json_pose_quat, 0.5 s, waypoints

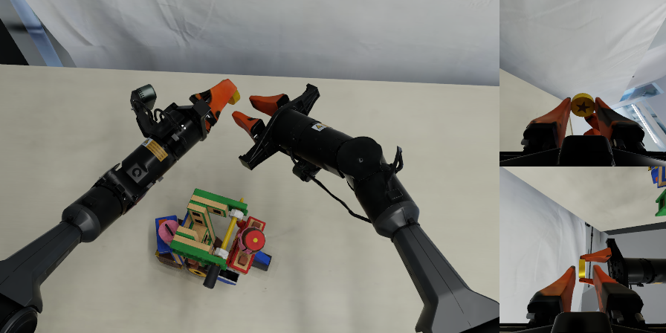R 423 -23 326, 60 70 -38, -78 62 -8, 32. L 455 23 329, 77 -64 5, -28 -27 92, 42. Camera -17 -42 989, 46 2 -89, 4 -100 0
{"right": {"position": [0.423, -0.023, 0.326], "rotation": [0.517, -0.378, 0.738, 0.211], "gripper": 0.032}, "left": {"position": [0.455, 0.023, 0.329], "rotation": [0.581, 0.671, 0.163, 0.431], "gripper": 0.042}}

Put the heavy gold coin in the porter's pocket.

{"right": {"position": [0.427, -0.021, 0.322], "rotation": [0.514, -0.374, 0.744, 0.208], "gripper": 0.031}, "left": {"gripper": 0.000}}
